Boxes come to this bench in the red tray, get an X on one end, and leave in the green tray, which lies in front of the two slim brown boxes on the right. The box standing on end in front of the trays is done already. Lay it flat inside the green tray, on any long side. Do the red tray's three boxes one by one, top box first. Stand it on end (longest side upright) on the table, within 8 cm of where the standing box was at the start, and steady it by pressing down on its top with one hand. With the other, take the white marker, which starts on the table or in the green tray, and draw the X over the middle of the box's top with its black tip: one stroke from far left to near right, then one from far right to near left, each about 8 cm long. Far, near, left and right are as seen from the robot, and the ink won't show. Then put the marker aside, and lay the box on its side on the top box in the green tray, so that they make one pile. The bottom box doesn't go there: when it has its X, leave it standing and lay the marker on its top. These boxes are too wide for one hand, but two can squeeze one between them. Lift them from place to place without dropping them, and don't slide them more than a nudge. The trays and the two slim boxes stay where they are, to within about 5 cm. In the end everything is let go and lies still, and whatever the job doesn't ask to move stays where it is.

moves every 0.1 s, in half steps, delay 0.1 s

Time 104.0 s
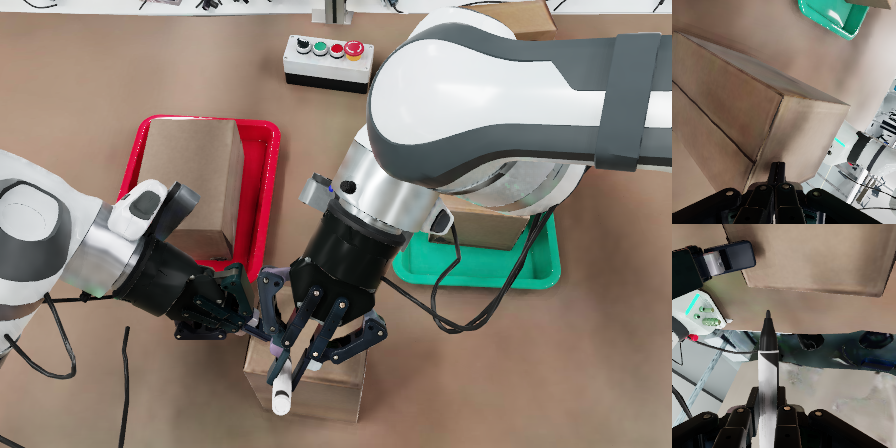C560 R488637285456562435590531469016e610547266 L481661304575562478566430527000e372543252

R496506501 L496512499
R496496501 L496512499
L496512499
L496512499
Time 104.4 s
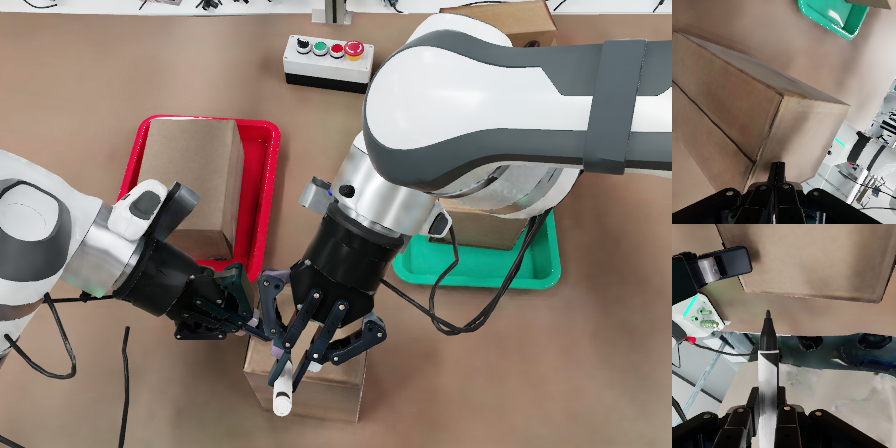C560 R488638285456562435590532469016e610547266 L481661304575562478566430527000e372543252

L496512499
L496512499
L496512499
R521500503503502495490 L496512499
R541500507506504490490 L496512499
R564502509513506487490 L496512499
R571506512517508484490 L496512499
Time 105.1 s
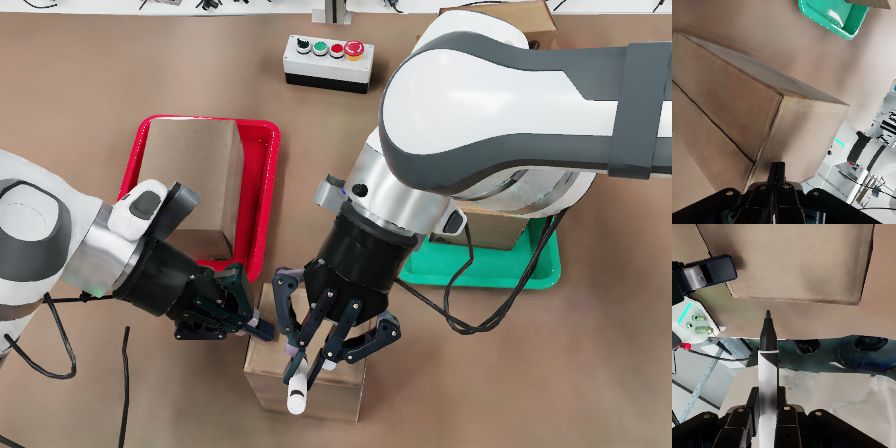C560 R494638286457567439590528468016e614546264 L481661304575562478566430527000e372543252

R573512511518508481490 L496512499
R569522512518506481490 L496512499
R563532516518506481490 L496512499
R564542518518506481490 L496512499
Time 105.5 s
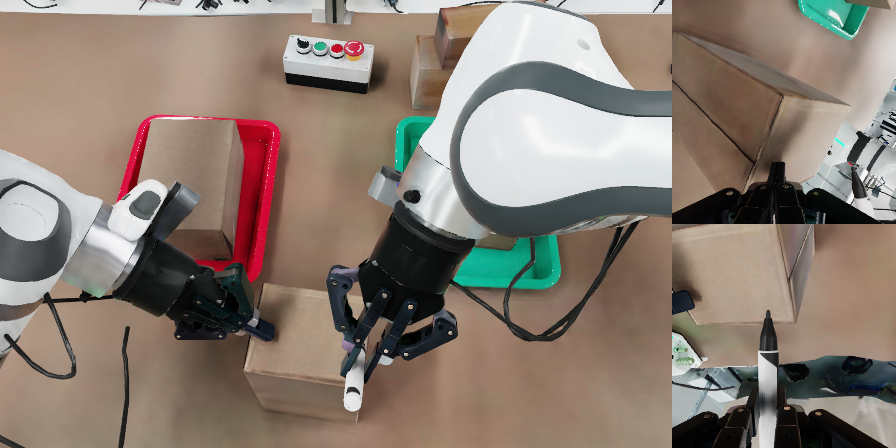C560 R508642289464579450592520466016e624544260 L481661304575562478566430527000e372543252

R540524511512504489490 L494512499
R532528513512504491490 L494512499
R533544517516504488490 L496512499
R546564520521504485490 L496512499
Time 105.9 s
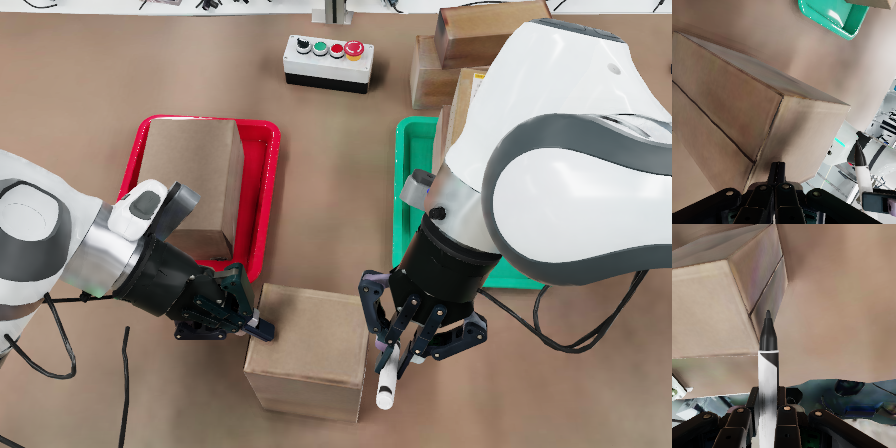C560 R517650292470586459593515465016e628543258 L481661304575562478566430527000e372543252

R531540511514502490490 L496512499
R528538514514504490490 L496512499
R529548518516504488490 L496512499
R536566520520504487490 L496512499
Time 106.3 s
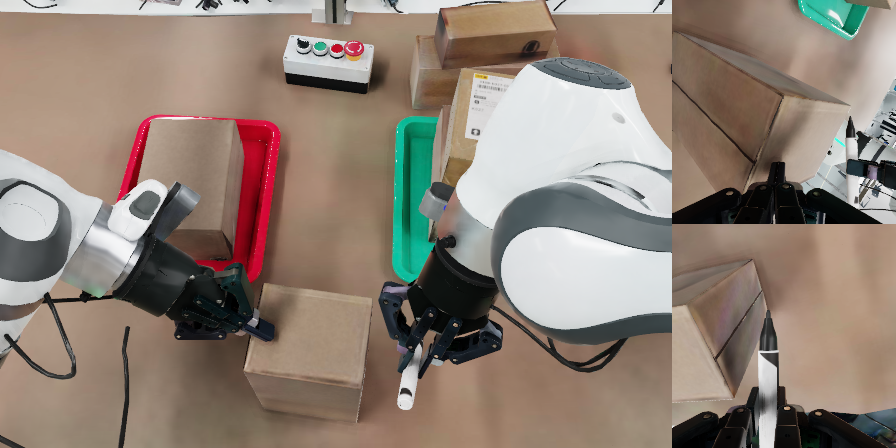C560 R523660294477592469593511464016e628543257 L481661304575562478566430527000e372543252

R522546513514504490490 L494512499
R525542517514504490490 L494512499
R531548517516504488490 L496512499
R540566519520506487490 L496512499
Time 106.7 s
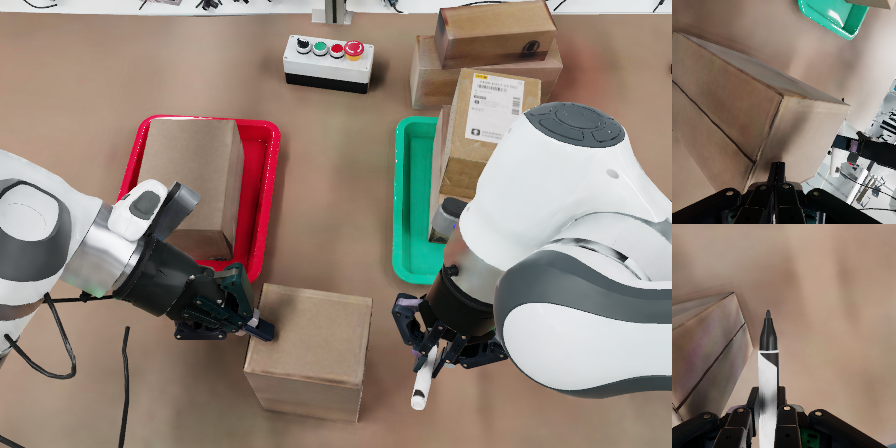C560 R528669297482596477593508463016e627543257 L481661304575562478566430527000e372543252

R524546513514504490490 L496510499
R524540513514504490490 L496510499
R531546517516506488490 L494512499
R542564521520508487490 L494512499
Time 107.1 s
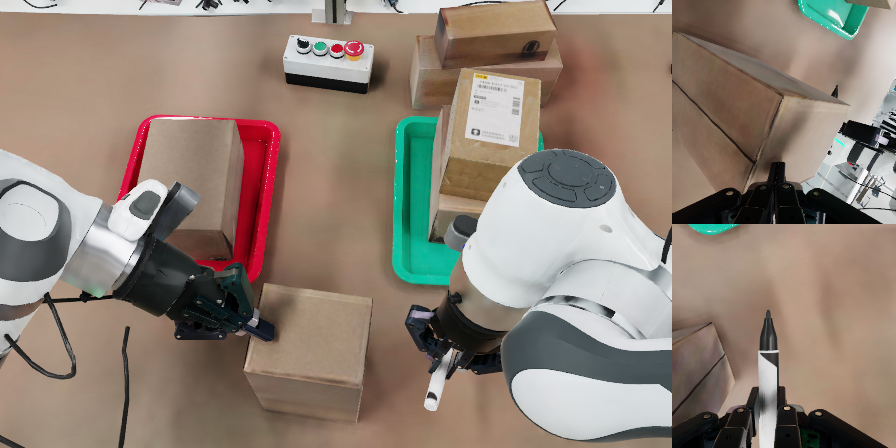C560 R536680300491599489591504460016e623544258 L482661304575562478566430527000e372543252

R526546512514506490490 L494512499
R524538513514506490490 L494512499
R530546515516506488490 L496512499
R541560517520506487490 L494512499
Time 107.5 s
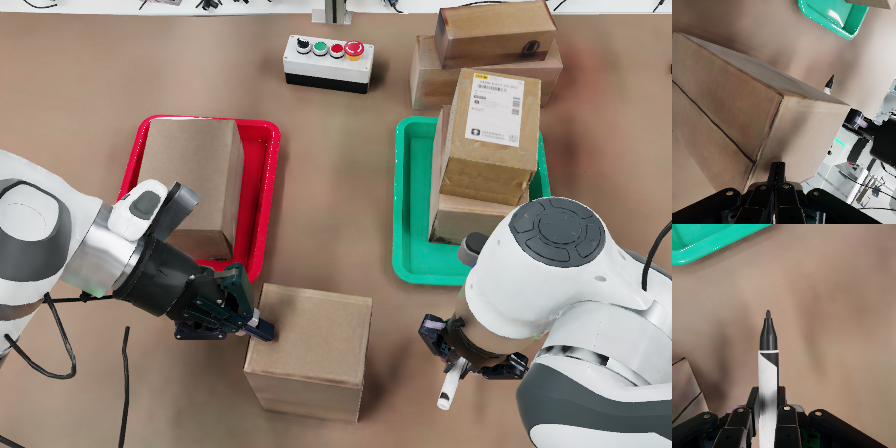C560 R542690302499600500590501456016e619545261 L482661304575562478566430527000e372543252

R534562514518508488490 L494512499
R524552515516506488490 L496510499
R513538511512504491490 L494512499
R504532507506502499490 L494512499
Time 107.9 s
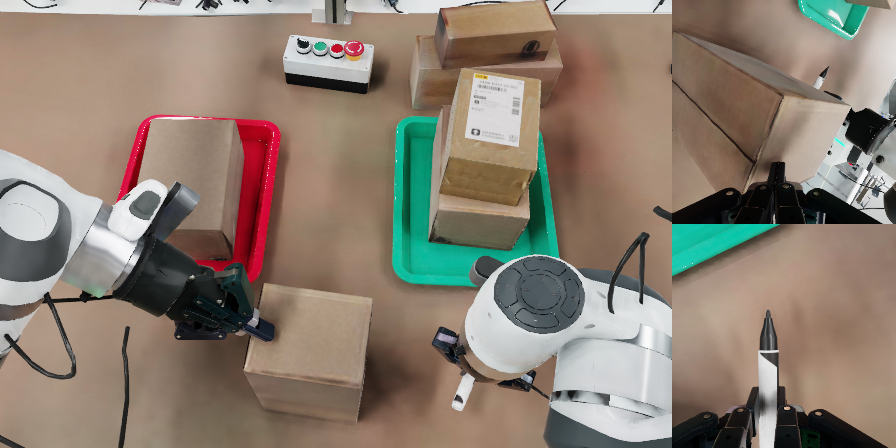C560 R548702304507599510588498452016e612547266 L482661304575562478566430527000e372543252

R503528505 L494512499
R502532501 L494510499
R500526502 L496512499
R499518502 L494512499
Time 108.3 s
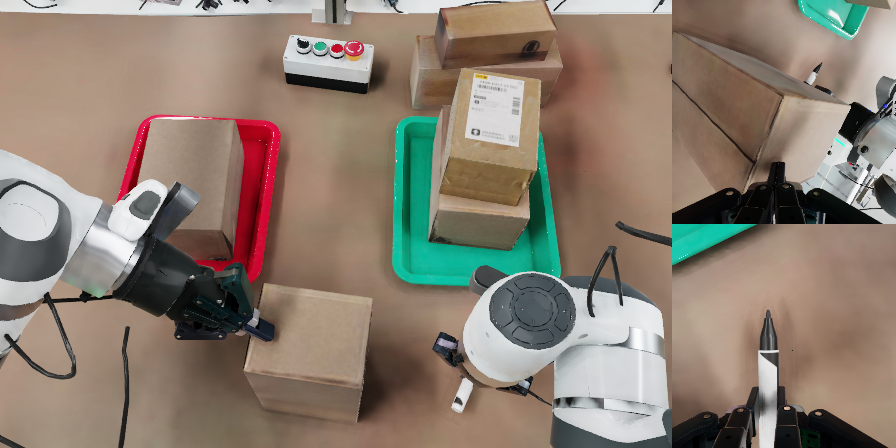C560 R549708304507599510587499452016e607549269 L482661304575562478566430527000e372543252

R499512502 L494510499
R499514502 L496510499
R496514501 L496512499
R496516501 L494512499
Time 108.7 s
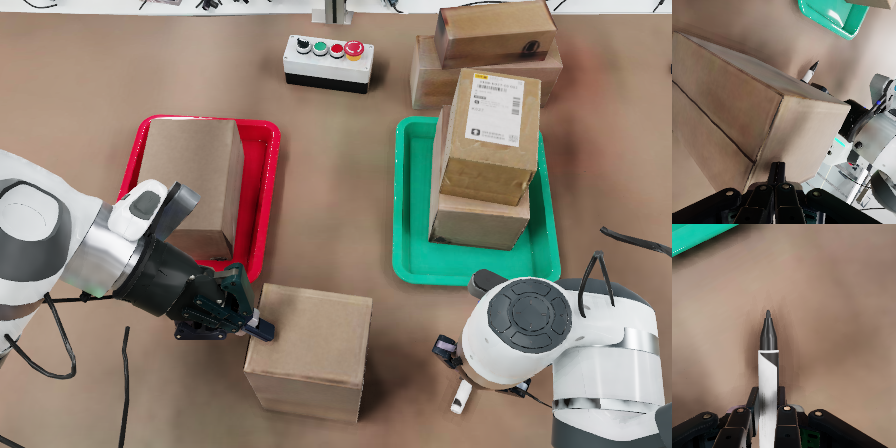C560 R549710305507599510587499452016e605550271 L482661304575562478566430527000e372543252

R496514501 L494512499
R497508503 L494512499
L494512499
L494510499
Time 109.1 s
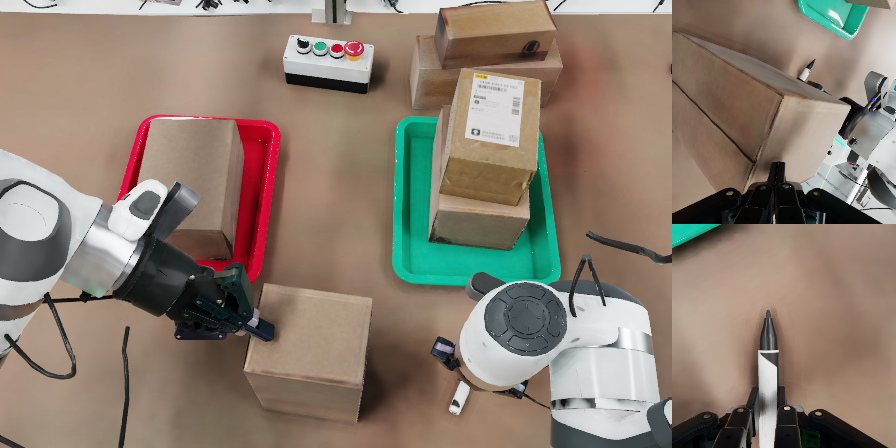C560 R549712305507599511587499452016e603551272 L482661304575562478566430527000e372543252

L494512499
L496512499
L494512499
L494510499
L494510499
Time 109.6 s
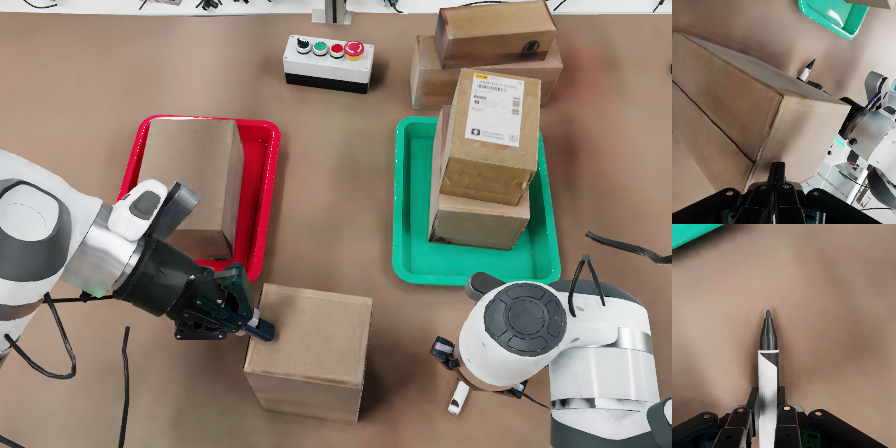C560 R549712305507599511588499452016e603551272 L482661304575562478566430527000e372543252

R500500500500500500525 L492500500
R500500500500500500525 L487490499
R500496500500500500525 L475482500
R500492500500500500516 L465478498
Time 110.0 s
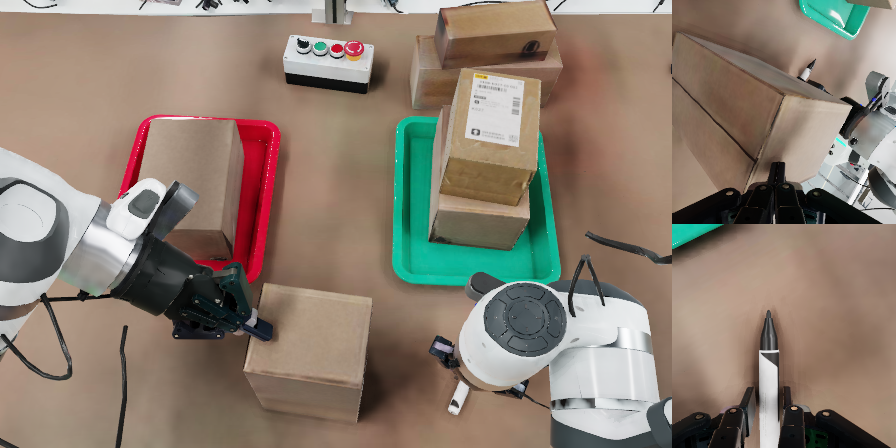C560 R549712305507599511588499452034e604551272 L480660304575563479566430527000e370543250

R499472496500500500507 L452484497
R501456494 L444488497
R487440491496500499500 L450494504497506503500
R475438490491500498500 L459498508491510506500
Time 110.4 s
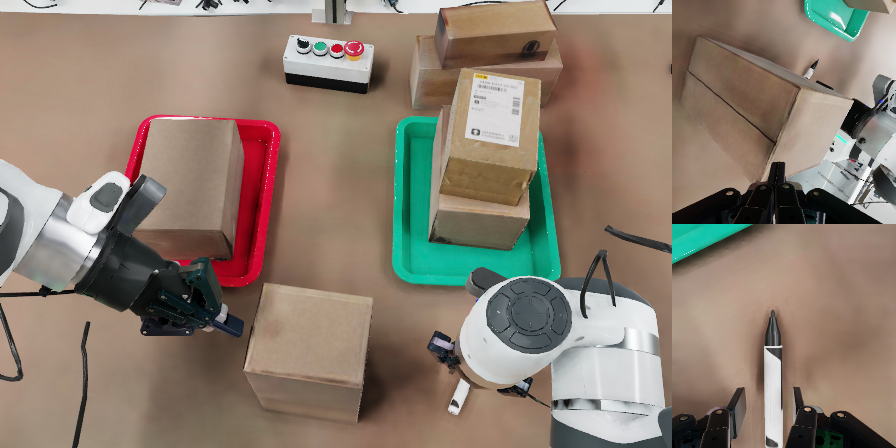C560 R548705304506599511588500452041e607549269 L470657304574563477567431526000e365544247

R455460492477502506489 L475504514488512509500
R448484496468502514489 L483504516488514509500
R446500498464502523485 L495502514485516508500
R447496494469502526493 L500502516483516508500
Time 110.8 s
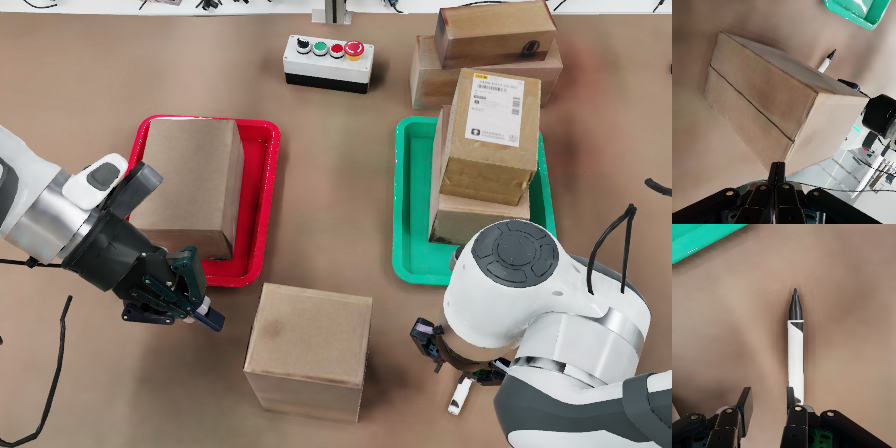C560 R538700304498600492587498450029e609548267 L467658306568564465573437526000e368543251

R454486488473502531488 L497514515483514508500
R467486489475502533493 L490528509485512506500
R477486491480500536490 L482540502488508501500
R481484488482500537494 L480544503490508500500
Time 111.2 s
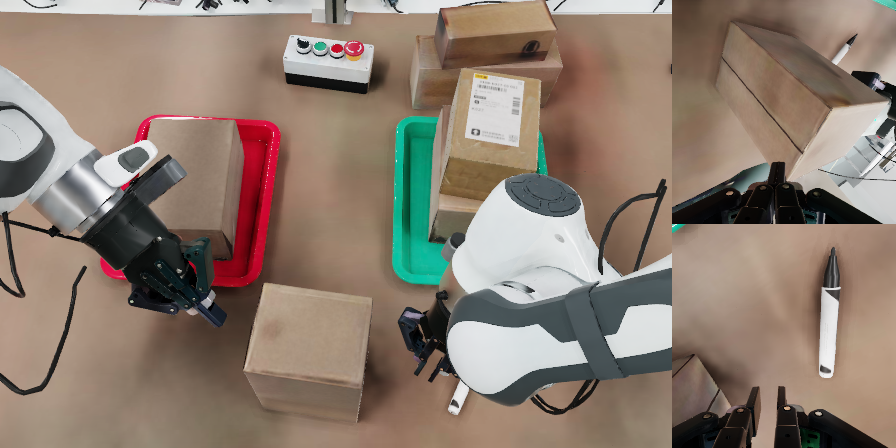C560 R530697303476594476585509449015e609549270 L466663308562562452577442526000e375544262

R485482489485502539492 L479552499491504498500
R489480490485502539495 L479558497493502498500
R487480491485500539494 L485562499
R487482491486500534500 L496552501498500500500
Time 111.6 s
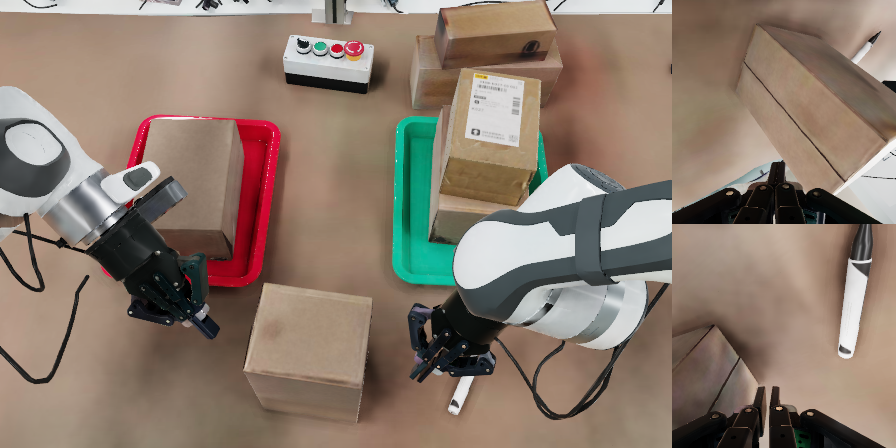C560 R527693301452581466580525446006e610548271 L462675307562559448577443527000e382547270

R491488496491502523500 L503534505
R491490496491502521500 L503528505
R486486493489502523500 L501526504
R489486496487502524500 L502528501498500500500
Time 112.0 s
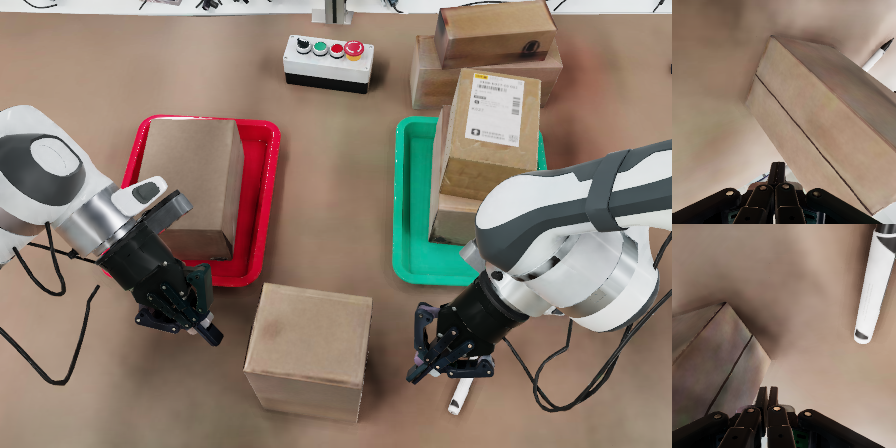C560 R526691299441571462576532443004e611549274 L462681308562559448577443528000e386549275

R496494501493500514490 L502516501
R489490496493500514497 L503510503
R487486497492502518498 L500510502
R489486498489504521500 L500516502
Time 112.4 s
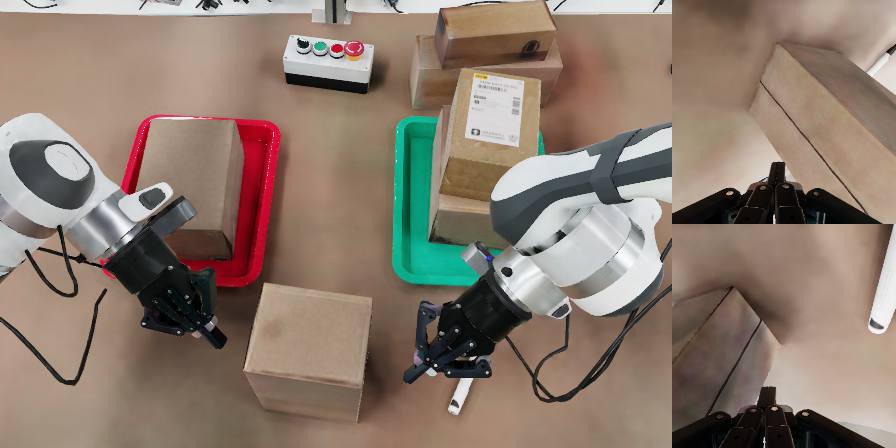C560 R524688299432560457571537440001e611550278 L463685308562558447577443528000e388550278

R494492501492504516500 L501514504
R487488499492502516500 L503506503
R485486497490502519500
R490488500492502516500
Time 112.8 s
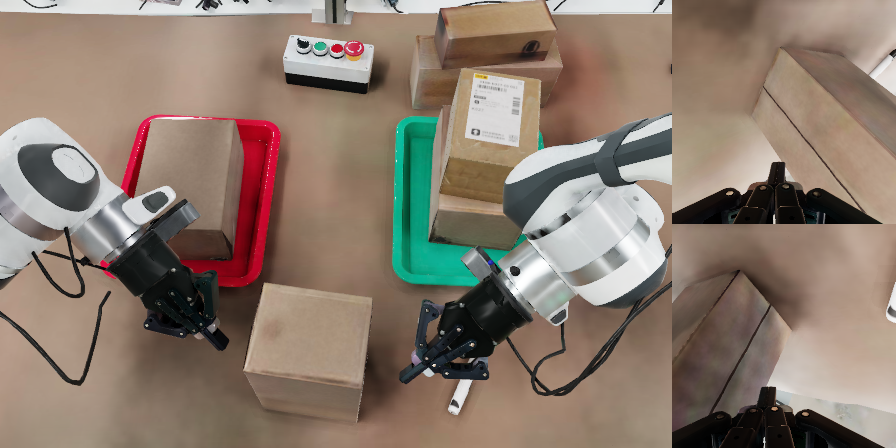C560 R522687298426550455566540436001e610551281 L463686308562558447577443528000e390551280

R497496503498502509500
R496496499
R496494499
R498496500
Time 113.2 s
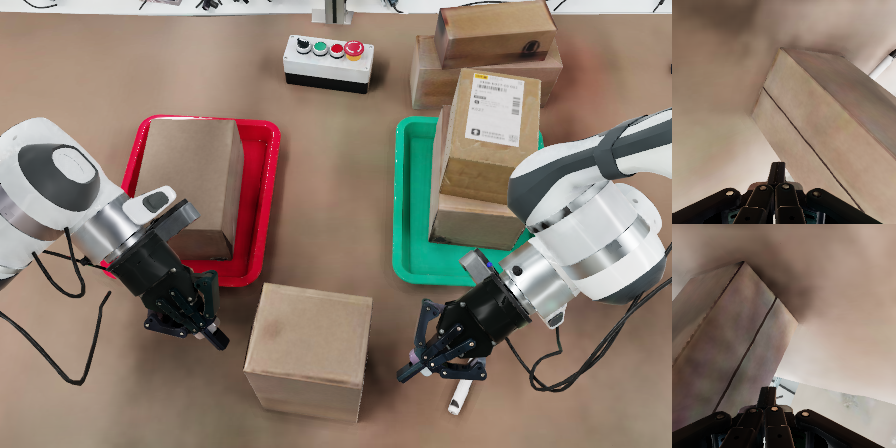C560 R522686298423545454564541435001e610553284 L463686308562558447577443528000e390551280

R498496500
hold
hold
hold
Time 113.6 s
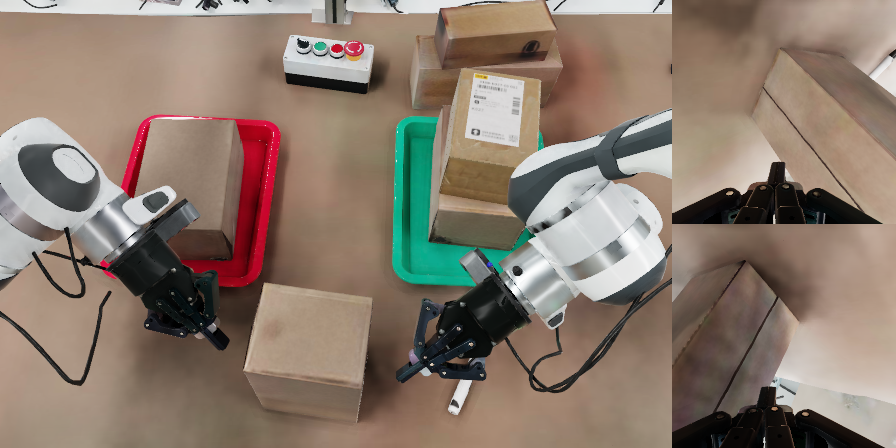C560 R522686298423545454563542435001e609553284 L463686308562558447577443528000e390551280

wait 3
R490504502 L510504498
R479508505 L520508497
R461516509 L542516496
R449522510 L554520495500498502500
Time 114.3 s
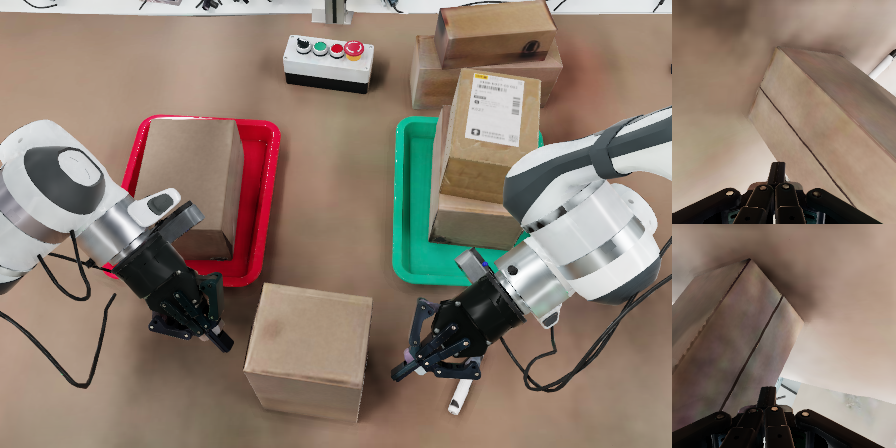C560 R518687299423545455563542435001e608554285 L467688308562558447578443528000e391552280

R453516509 L549514497
R465508506 L534504498
R477502506 L521498501
R479504505 L520502499
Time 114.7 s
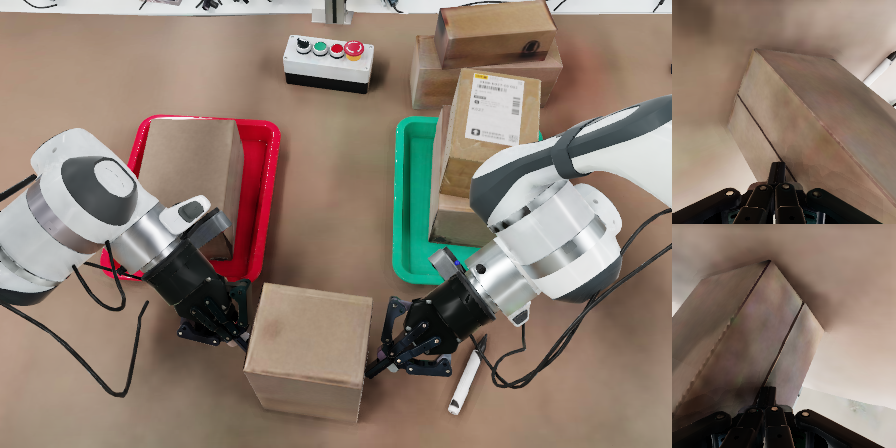C560 R511688300423545455563542435001e604556288 L474689307561559448578444528000e395553281

R476504504 L524502496
R472504505 L530502495
R475498506 L528496495
R475494506 L526494496
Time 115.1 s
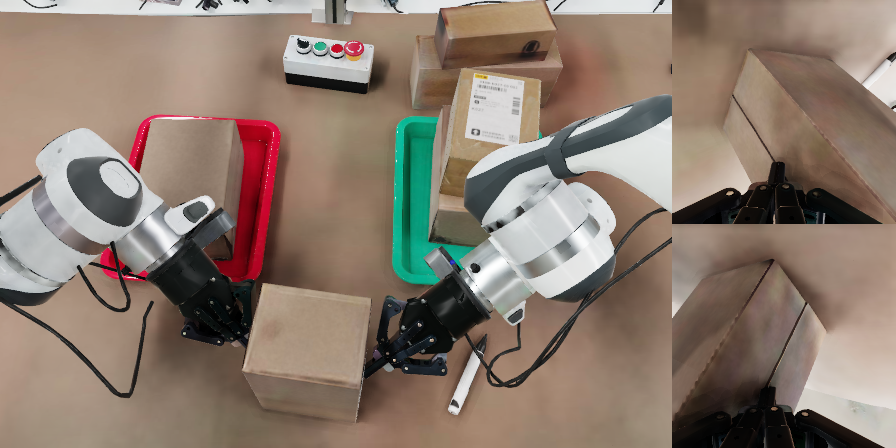C560 R510689301423545454564542435000e604557288 L475690307561560448578444528000e395553281

R475478506 L526476496
R475460506 L526458496
R474444504 L526442496
R474440504 L525440494
